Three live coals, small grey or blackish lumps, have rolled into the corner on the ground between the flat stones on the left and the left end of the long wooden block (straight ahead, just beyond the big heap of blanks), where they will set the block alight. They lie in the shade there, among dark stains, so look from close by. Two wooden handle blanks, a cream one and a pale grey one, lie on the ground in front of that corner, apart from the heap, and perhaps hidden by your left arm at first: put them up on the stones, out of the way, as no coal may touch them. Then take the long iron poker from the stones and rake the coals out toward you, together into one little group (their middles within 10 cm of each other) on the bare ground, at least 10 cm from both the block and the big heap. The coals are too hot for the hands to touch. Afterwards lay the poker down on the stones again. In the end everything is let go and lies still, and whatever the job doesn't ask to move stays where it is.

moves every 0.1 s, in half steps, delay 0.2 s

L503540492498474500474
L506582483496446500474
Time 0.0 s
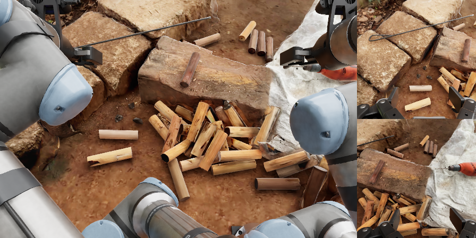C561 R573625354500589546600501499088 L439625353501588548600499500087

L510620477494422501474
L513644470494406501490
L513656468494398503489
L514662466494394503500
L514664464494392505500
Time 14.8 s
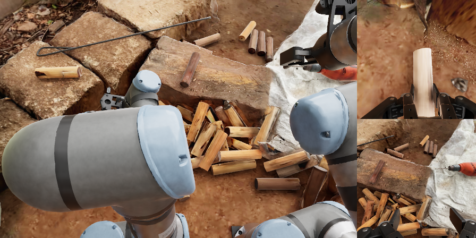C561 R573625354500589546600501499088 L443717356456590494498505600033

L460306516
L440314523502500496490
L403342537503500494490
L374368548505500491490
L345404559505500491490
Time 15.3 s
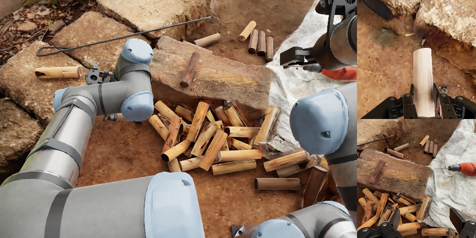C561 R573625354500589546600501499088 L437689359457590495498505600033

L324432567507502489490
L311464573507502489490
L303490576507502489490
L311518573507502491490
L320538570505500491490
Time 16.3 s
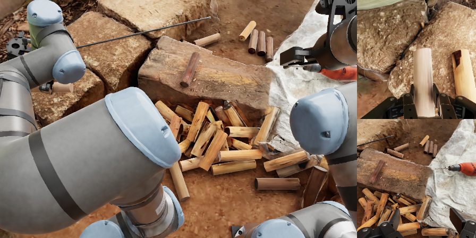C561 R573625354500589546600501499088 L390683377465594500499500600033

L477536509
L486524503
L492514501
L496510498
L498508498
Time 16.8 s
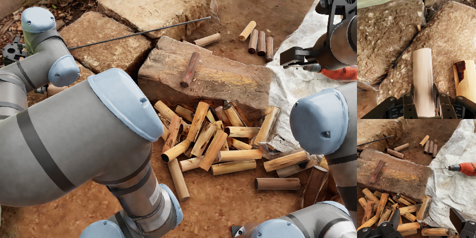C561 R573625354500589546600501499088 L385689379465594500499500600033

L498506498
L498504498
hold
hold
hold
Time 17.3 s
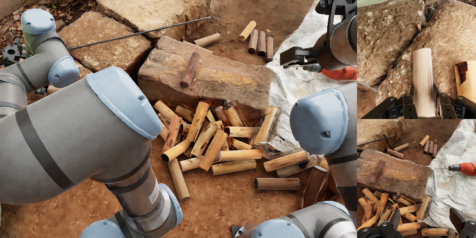C561 R573625354500589546600501499088 L385690379465594500499500600033

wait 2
L502498500500500500523
L500500500500500500523
L504466502500500500523
L509432505500500500523
L525410523500498504517
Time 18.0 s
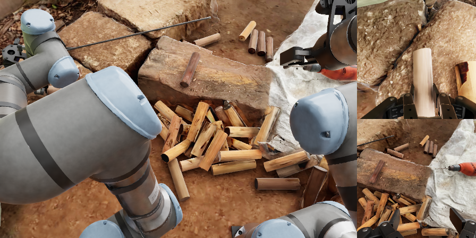C561 R573625354500589546600501499088 L385690379466594500499500600038

L541398542501494508500
L564412573499490512500
L583426598498488516500
L602448624496484521500
L614466641497482525500
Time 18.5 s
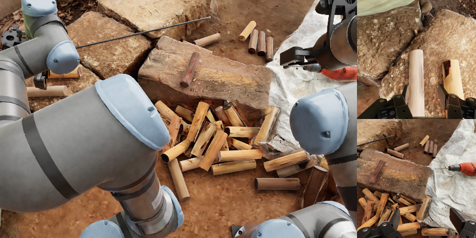C561 R573625354500589546600501499088 L390677385462593499496500600055

L623476654497482526500
L628484659497480528500
L630488663495480529500
L633490665495480529500
L633490665495480529500
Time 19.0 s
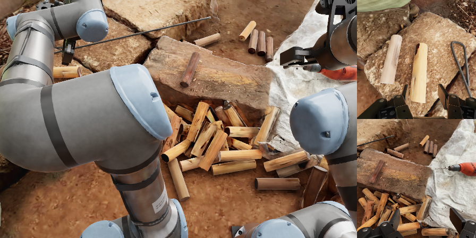C561 R573625354500589546600501499088 L407673407451587492486501599055

L633490665495480529500
L634490662497480528500
L634490662497480528500
L602494622498486522500
L571498583498490514500
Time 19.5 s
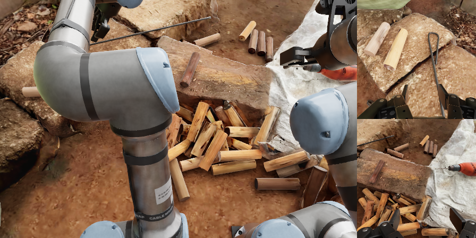C561 R573625354500589546600501499088 L427671432441579484475501597055

L541500546499496508500
L522502522
L511502511
L507502505
L502502502
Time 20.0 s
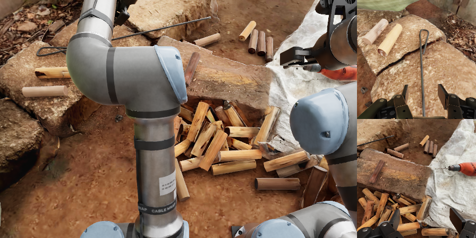C561 R573625354500589546600501499088 L435670442437575481472500596055

hold
hold
hold
hold
hold
hold
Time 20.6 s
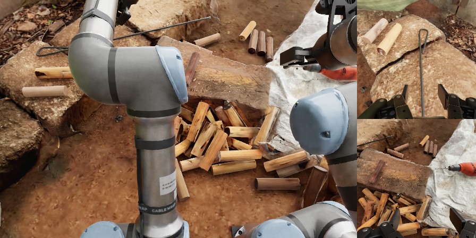C561 R573625354500589546600501499088 L436671442436575481472500596055

L500496500
L500496500
hold
hold
hold
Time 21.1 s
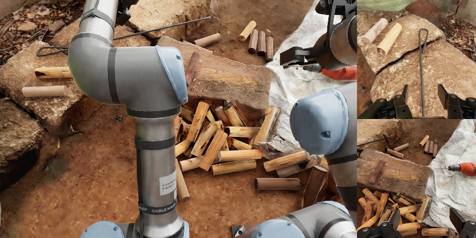C561 R573625354500589546600501499088 L436671442436575481472500596055

L492526499500500500474
L486554498500500500474
L480580498500500500474
L475596497
L477592496500498500489
L479586496
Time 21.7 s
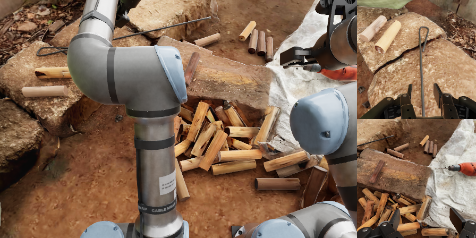C561 R573625354500589546600501499088 L434677442436575481472500596029

L483576496
L488566497
L492548497
L496534498
L498522498
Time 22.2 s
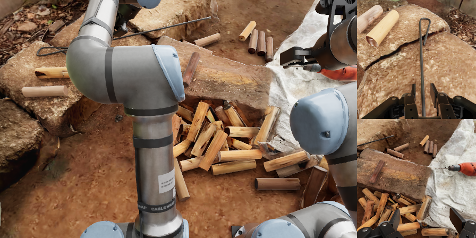C561 R573625354500589546600501499088 L431687442437575481471499596029

L498516498
L500512498
L500510500
L500508500
L500506500
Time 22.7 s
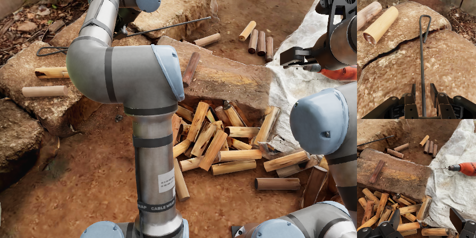C561 R573625354500589546600501499088 L431689442437575481471499596029

hold
hold
hold
hold
hold
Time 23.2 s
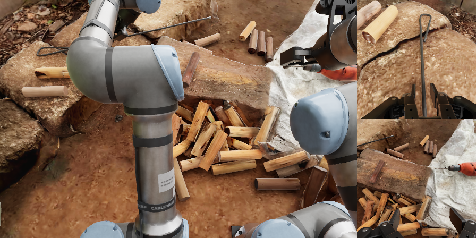C561 R573625354500589546600501499088 L431690442437575481471500596029

L500498500500500500470
L500496500500500500470
L500496500500500500470
L500496500
L500494500500500500485
L500494500500500500493
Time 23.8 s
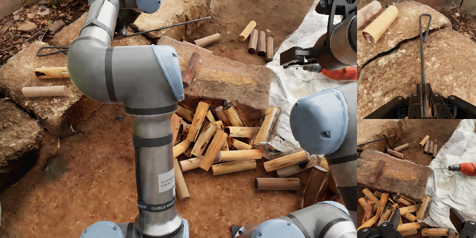C561 R573625354500589546600501499088 L431690441437575481471500596007

L501464490500500500493
L500436478500500500493
L503398455
L505372437502500500493
L528358423507496493493
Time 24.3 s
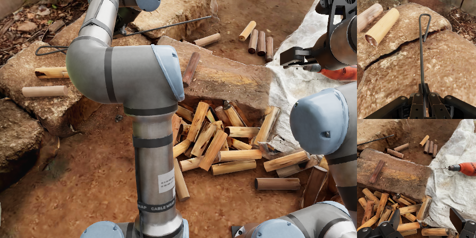C561 R573625354500589546600501499088 L431685440437575481471500596007

L547352414511494489493
L584356420520490480493
L615362427525486473493
L638368433532482464493
L650372435538478458493
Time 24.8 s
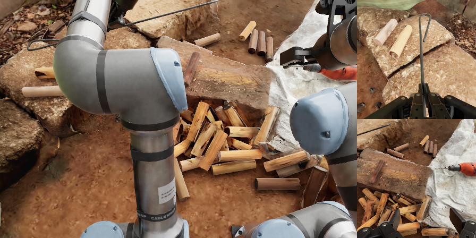C561 R573625354500589546600501499088 L438664429441579483468496595007

L647370432545476449493
L641364426550472444493
L621360410558470437493
L601356396563466431493
L577360377565464429493
